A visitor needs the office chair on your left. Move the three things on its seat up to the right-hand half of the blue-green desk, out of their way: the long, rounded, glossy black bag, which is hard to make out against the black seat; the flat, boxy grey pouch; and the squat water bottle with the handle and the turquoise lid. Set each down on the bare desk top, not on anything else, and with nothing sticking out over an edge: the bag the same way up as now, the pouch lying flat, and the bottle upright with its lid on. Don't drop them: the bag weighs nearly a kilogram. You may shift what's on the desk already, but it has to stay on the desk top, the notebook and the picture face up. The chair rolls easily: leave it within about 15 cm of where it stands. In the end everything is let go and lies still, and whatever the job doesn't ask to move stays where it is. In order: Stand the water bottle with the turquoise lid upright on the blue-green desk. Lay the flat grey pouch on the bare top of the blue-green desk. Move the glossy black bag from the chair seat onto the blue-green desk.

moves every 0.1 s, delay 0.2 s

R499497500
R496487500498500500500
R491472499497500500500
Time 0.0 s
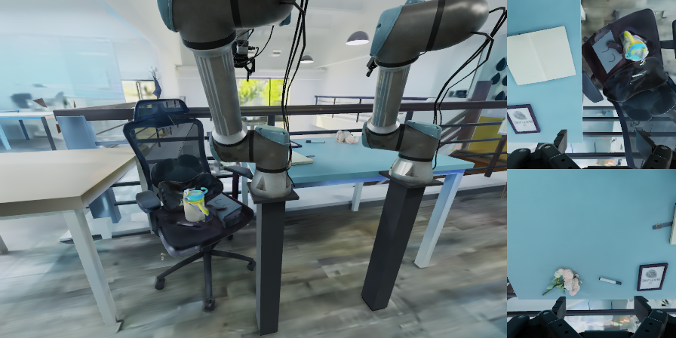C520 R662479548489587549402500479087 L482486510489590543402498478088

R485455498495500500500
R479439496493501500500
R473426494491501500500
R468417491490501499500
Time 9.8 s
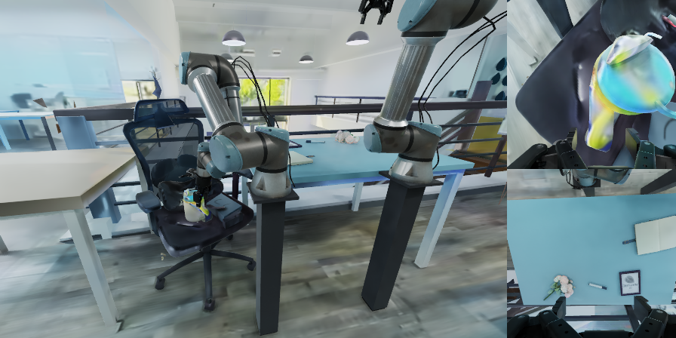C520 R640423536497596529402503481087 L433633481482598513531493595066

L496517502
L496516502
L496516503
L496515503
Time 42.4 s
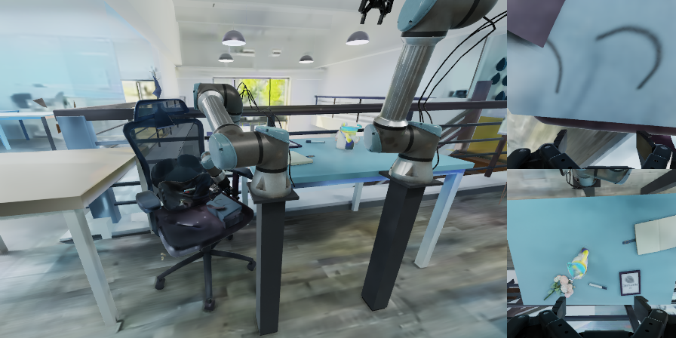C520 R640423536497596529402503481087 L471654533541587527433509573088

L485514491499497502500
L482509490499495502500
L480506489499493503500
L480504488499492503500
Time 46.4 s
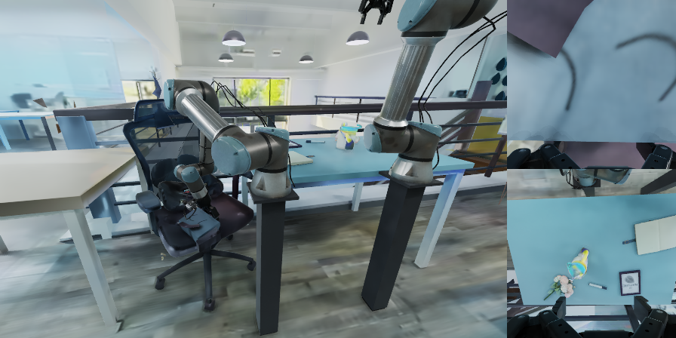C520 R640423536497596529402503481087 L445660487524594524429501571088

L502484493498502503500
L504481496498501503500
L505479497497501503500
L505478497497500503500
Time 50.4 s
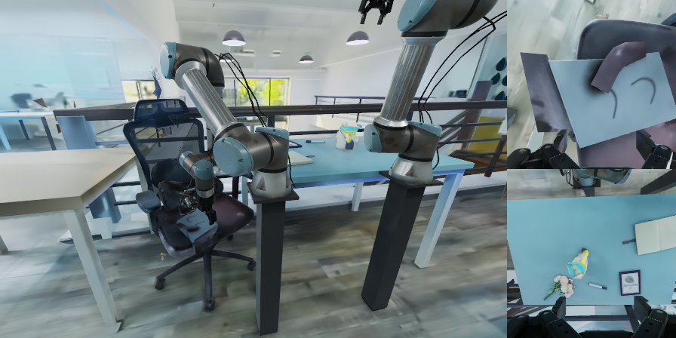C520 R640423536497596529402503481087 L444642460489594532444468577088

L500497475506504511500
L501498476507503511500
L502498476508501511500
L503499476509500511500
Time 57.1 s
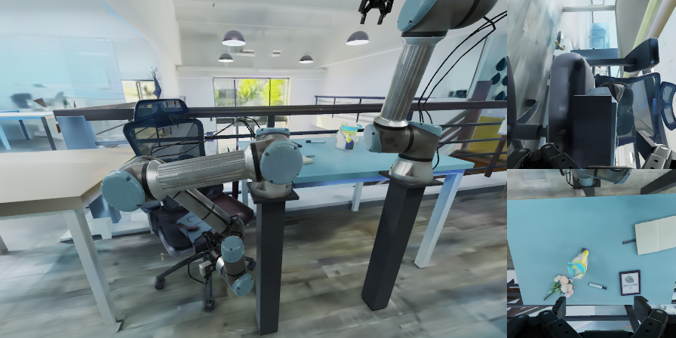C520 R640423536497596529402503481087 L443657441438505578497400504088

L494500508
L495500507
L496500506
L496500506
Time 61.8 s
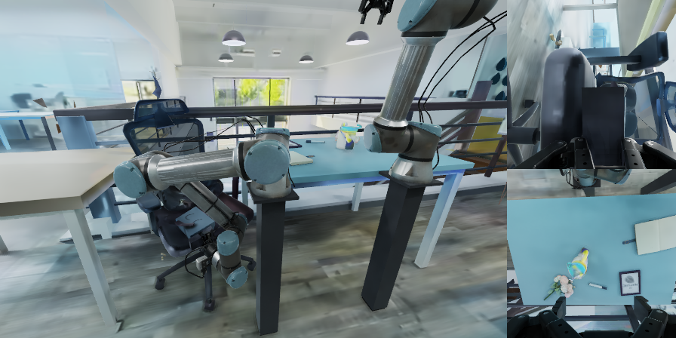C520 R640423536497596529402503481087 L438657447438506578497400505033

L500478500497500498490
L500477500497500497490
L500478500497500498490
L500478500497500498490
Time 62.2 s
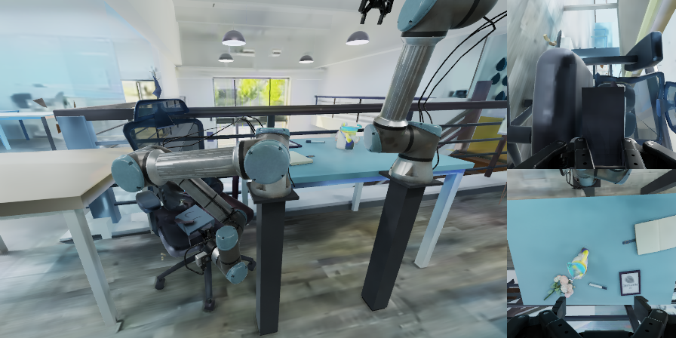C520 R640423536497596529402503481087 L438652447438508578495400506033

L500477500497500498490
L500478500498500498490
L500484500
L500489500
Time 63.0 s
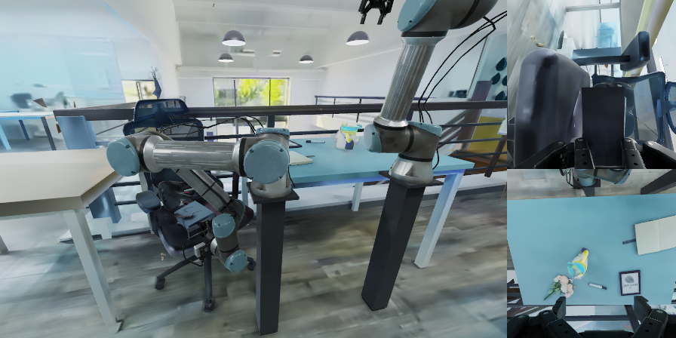C520 R640423536497596529402503481087 L438644447438512578492401509033

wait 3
L499498500
L496493502
L491484503501501499490
L485472505501502498490
L481459506502503497490
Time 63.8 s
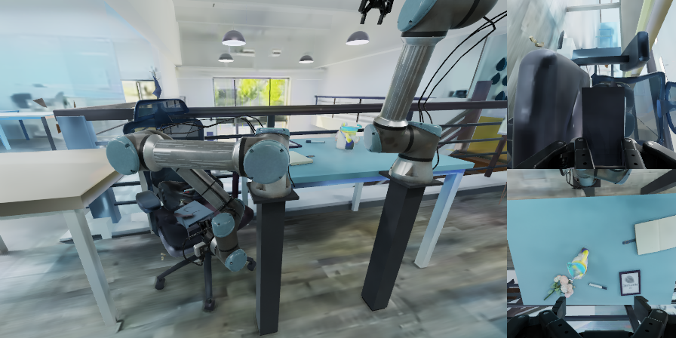C520 R640423536497596529402503481087 L437643448438512578492401509033

L479447506503504497490
L479435506504505496490
L482424505505506496490
L487415504505507495490
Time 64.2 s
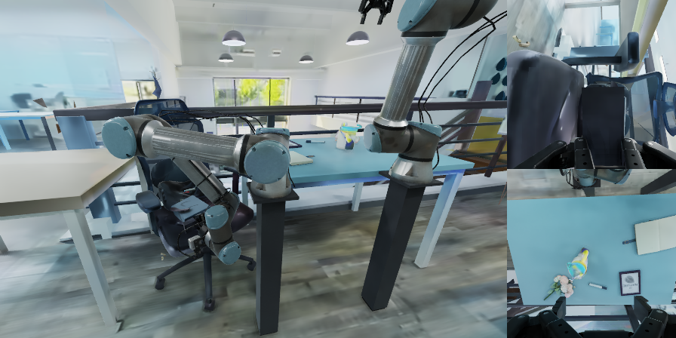C520 R640423536497596529402503481087 L433634449440512579491401508033

L494409503506507495490
L503404502506507495490
L512403500506507495490
L521404499506507495490
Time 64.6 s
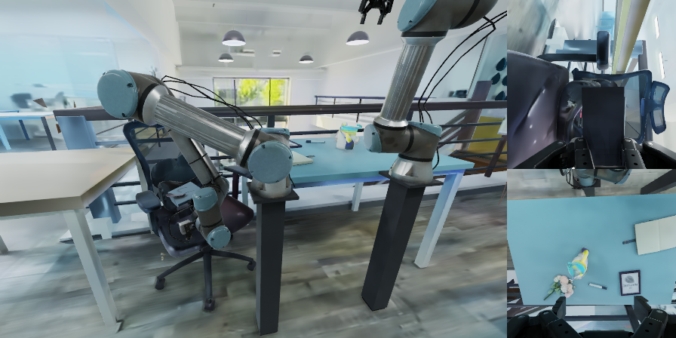C520 R640423536497596529402503481087 L429615450445511583487401505033

L530408498505508495490
L537414498505507495490
L542421498505507495490
L544430499504506495490
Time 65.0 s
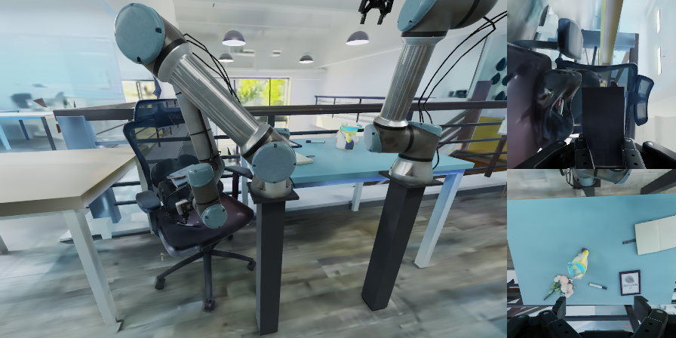C520 R640423536497596529402503481087 L433591450451509587483401501033

L543440499504506495490
L540451500503505496490
L534462500503504497490
L526473500502503498490
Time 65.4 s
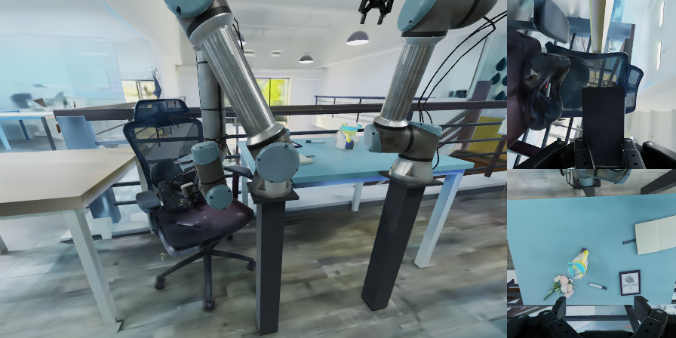C520 R640423536497596529402503481087 L443574450456508589480402498033

L517484500
L510491500
L505496500
L502498500
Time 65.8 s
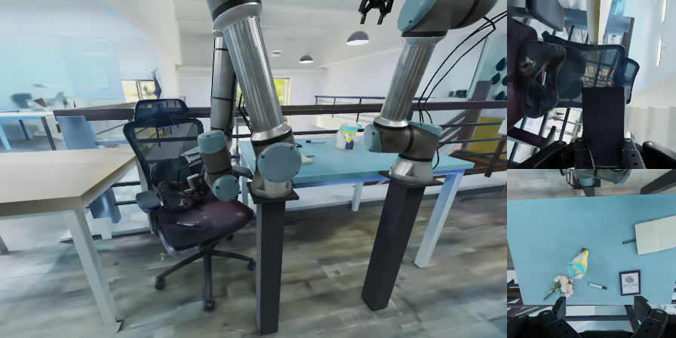C520 R640423536497596529402503481087 L450566450459507591478403497033

hold
hold
hold
hold
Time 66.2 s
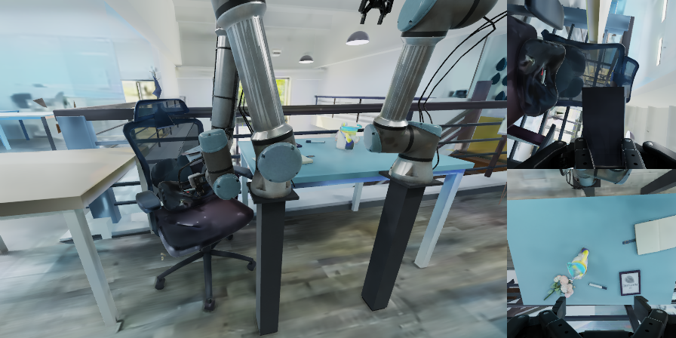C520 R640423536497596529402503481087 L451566450459507591477403497033

L500500501
L500500506500503500490
L500499514500506499490
L500499523499510499490
L501498534499514499490
L503497545499518499490
L506496556499521499490
L511495567498525499490
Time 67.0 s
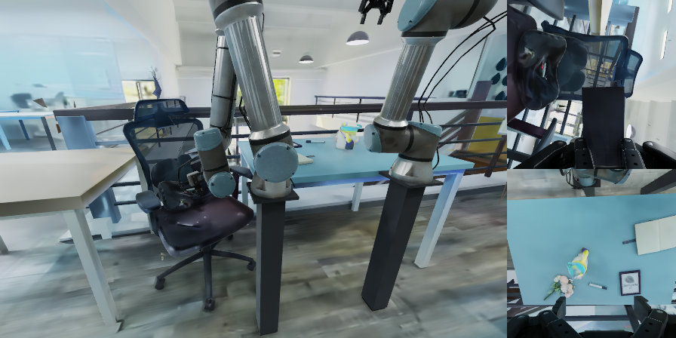C520 R640423536497596529402503481087 L451565455466507594476403499033

L518493577498528499490
L527492585497532499490
L538490592497534500490
L550488597497537500490
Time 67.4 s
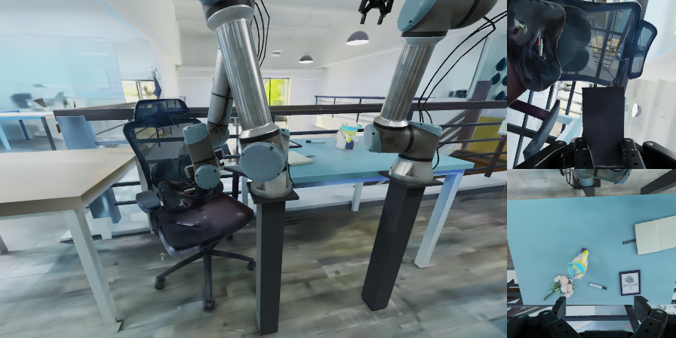C520 R640423536497596529402503481087 L453564470485509599475403505033

L564486600497539500490
L578484601496540500490
L565487577497531500490
L576485574497532501490
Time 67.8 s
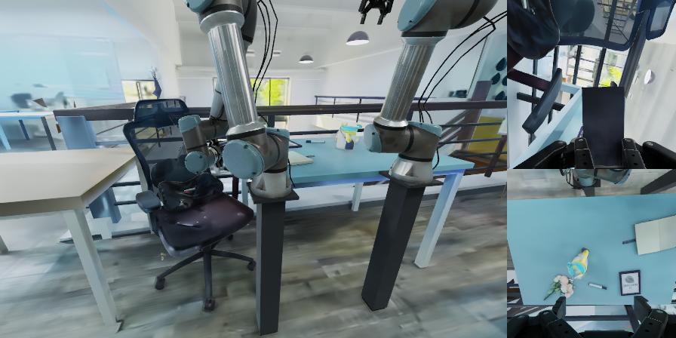C520 R640423536497596529402503481087 L464562493515511598477404515033

L589483570497533501490
L607480570497537502490
L589484554497529501490
L601482549497531502490
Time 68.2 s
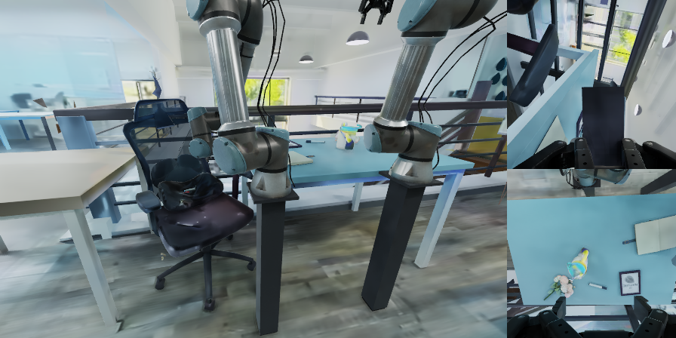C520 R640423536497596529402503481087 L482558512542514590483404523033

L612480542497532502490
L628477536497536503490
L604481526498529502490
L612480517498530502490
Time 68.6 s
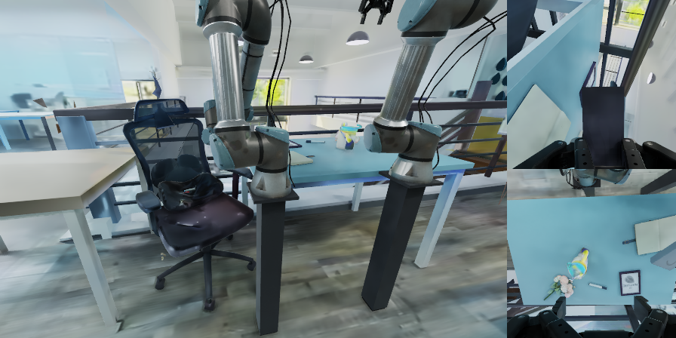C520 R640423536497596529402503481087 L506554525564517575491405529033

L617479508498530502490
L627477499498532503490
L601481496499525502490
L602480488499525503490
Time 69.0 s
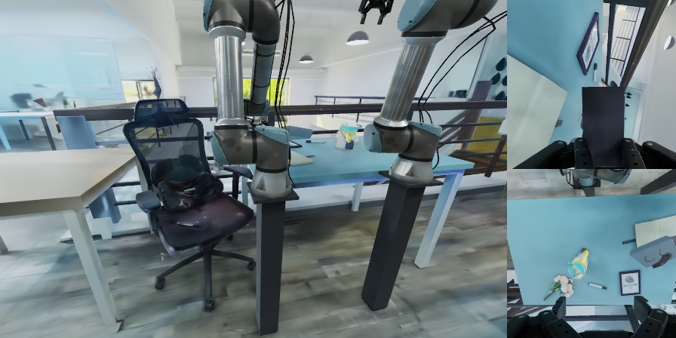C520 R640423536497596529402503481087 L534549531581520555501405533033

L600480481500525503490
L602479474500525503490
L600479469500525503490
L591480467500523503490
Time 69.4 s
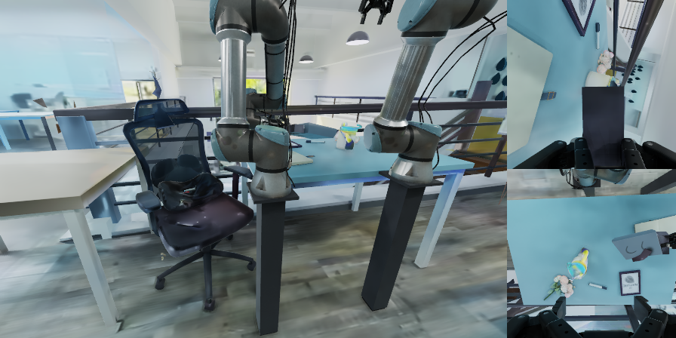C520 R640423536497596529402503481087 L560544529591522536510406533033

L578483467500520502490
L562486471500516502490
L545490478500512501490
L528493486500508501490
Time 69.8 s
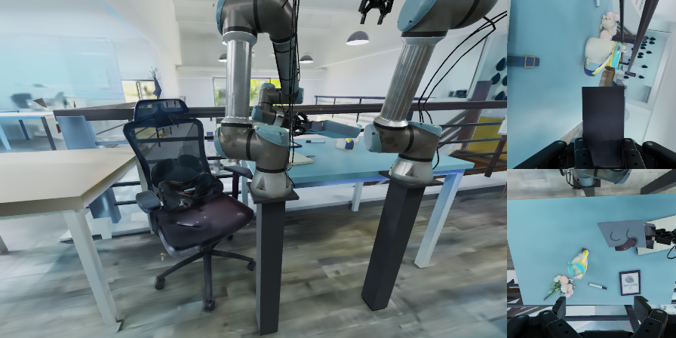C520 R640423536497596529402503481087 L582539521595524517518406530033

L516496492500504500490
L508498496
L504499498
L502499500
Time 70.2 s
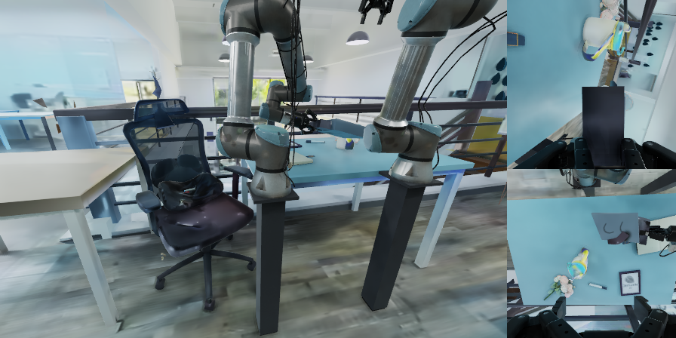C520 R640423536497596529402503481087 L590538517596525510521407529033

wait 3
L508503503501501501490
L529511511503501502490
L561523520507502504490
L599536527510502505490
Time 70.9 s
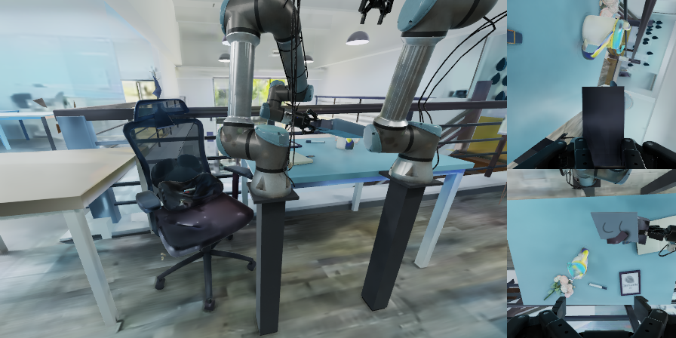C520 R640423536497596529402503481087 L592537517596525509521407529033

L634547526514502505490
L614539519512502503490
L633543508513501502490
L598531502509501501490
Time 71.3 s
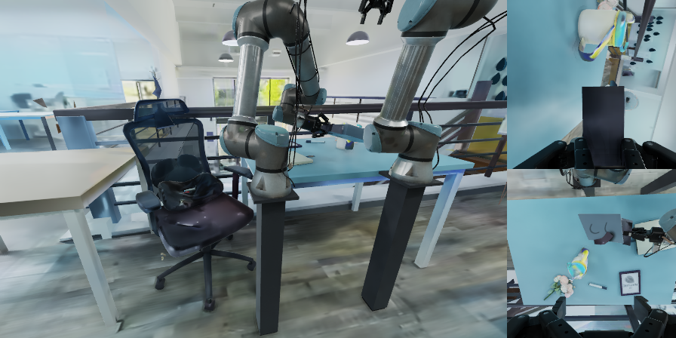C520 R640423536497596529402503481087 L611545523596528510525406521033

L615535492510501500490
L623537481510501500490
L599530482508501499490
L596529475508501499490
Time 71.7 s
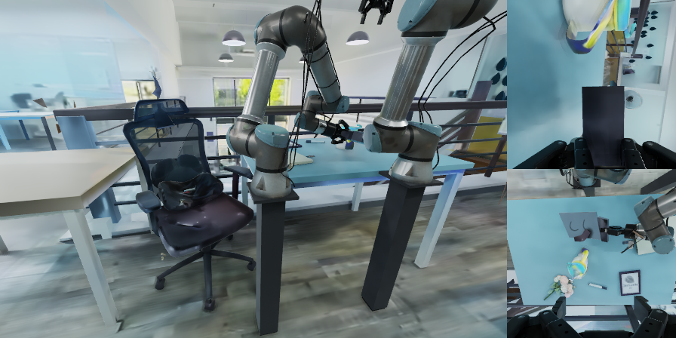C520 R640423536497596529402503481087 L639553524595528511527404512033

L575523477506500499490
L553516483504500499490
L533511489
L518506494
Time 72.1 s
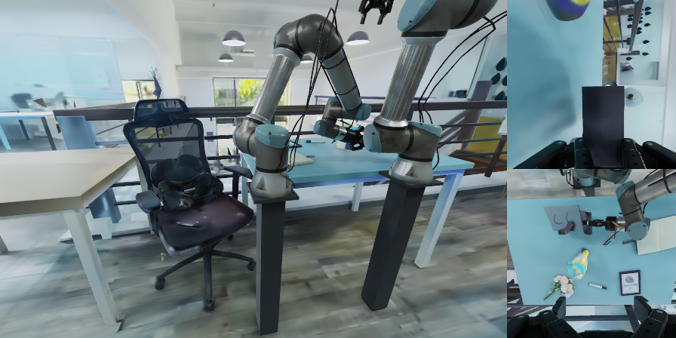C520 R640423536497596529402503481087 L663560519596527513526404505033

L508504497
L504502499
L502502500
hold
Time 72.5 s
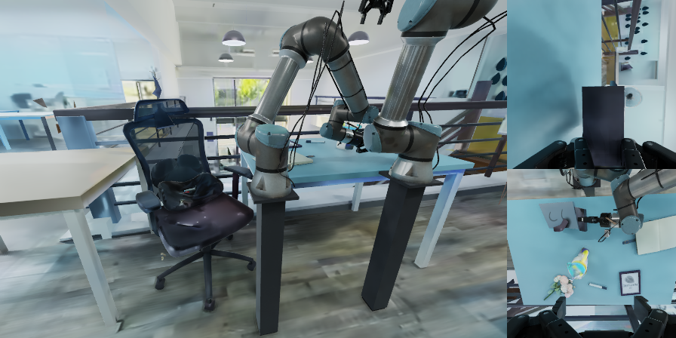C520 R640423536497596529402503481087 L669562517596526513526403504033

hold
hold
hold
hold
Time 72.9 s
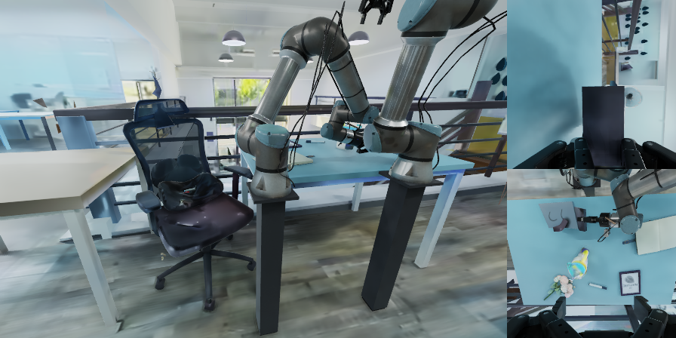C520 R640423536497596529402503481087 L669562517596526513526403504033

hold
L499502501500501500490
L499504502
L499506502500502500490
L499507503501503500490
L499507503501503500490
L499506502
L499506502
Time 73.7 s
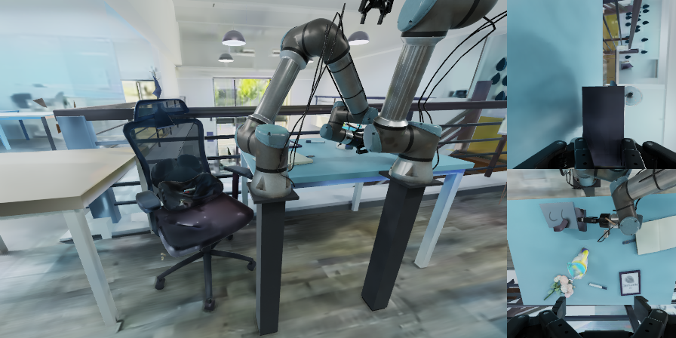C520 R640423536497596529402503481087 L669564517596526512526403504033

L499505501
L500505501
L500505501500501500490
L500505501
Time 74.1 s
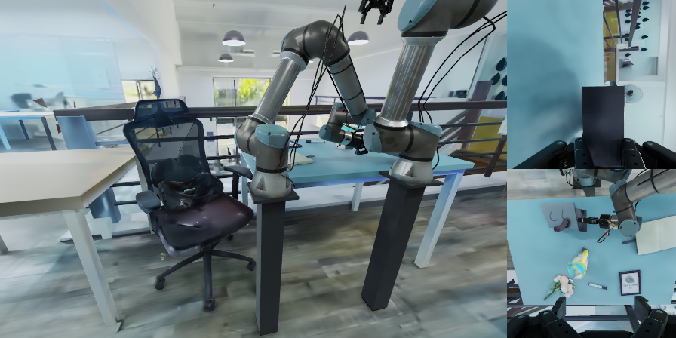C520 R640423536497596529402503481087 L669565518596526510526403503033

L500504501
L500504501
L500504501500501500490
L500504501
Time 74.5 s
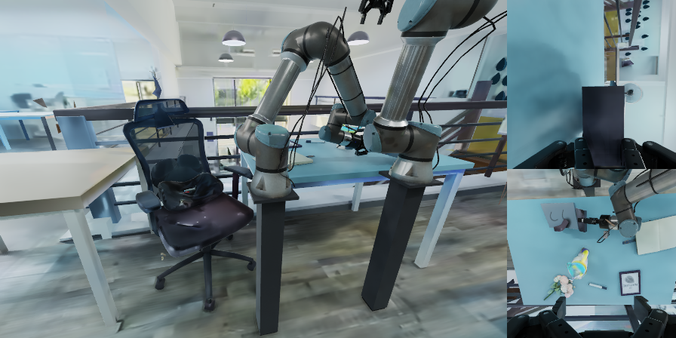C520 R640423536497596529402503481087 L669566518596526510526403503033

L499504501
L499504500
L499504500500501500490
L500504500
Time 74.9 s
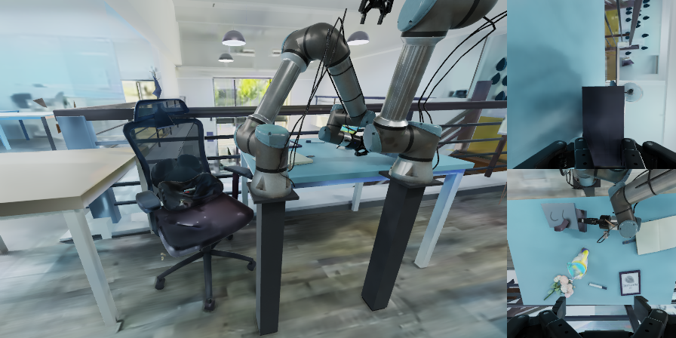C520 R640423536497596529402503481087 L669567518596526509526403503033

L500503500
L500502500
hold
hold
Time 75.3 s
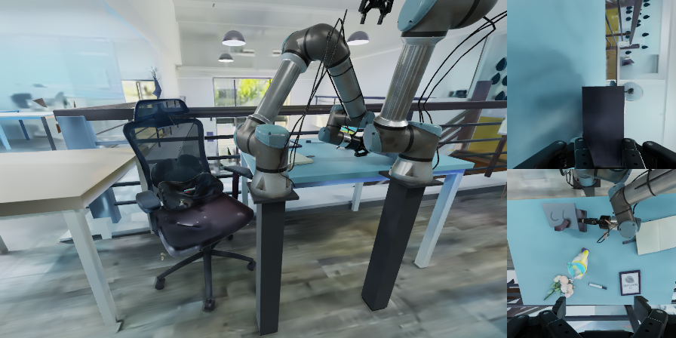C520 R640423536497596529402503481087 L668568518596526509526403502033

hold
L500500500500501500540
L500500500500501500540
L500500500500500500540
L500500500500500500540
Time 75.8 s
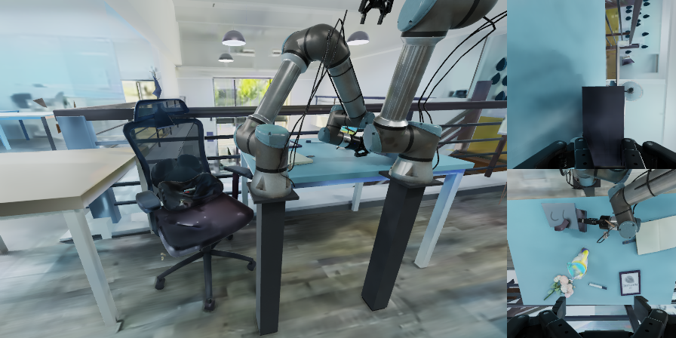C520 R640423536497596529402503481087 L668568518596526508526403502033

L500501500500500500540
L500501500500500500534
L500501500500500500519
L500500500500500500515
